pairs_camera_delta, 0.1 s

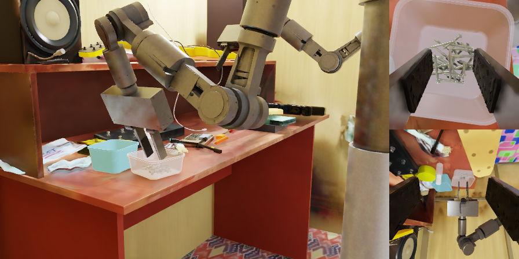R 108 -204 1216, -45 80 -40, 78 13 -62, 63. L -97 56 934, 27 82 50, 78 11 -61, 38. Camera 285, 0 -98 -19

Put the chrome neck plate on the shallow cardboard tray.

R: position x=+0 y=+0 z=+0 grip=+1 | L: position x=-2 y=-34 z=+1 rotation rx=+0.1 ry=-0.1 rz=+0.0 grip=+30
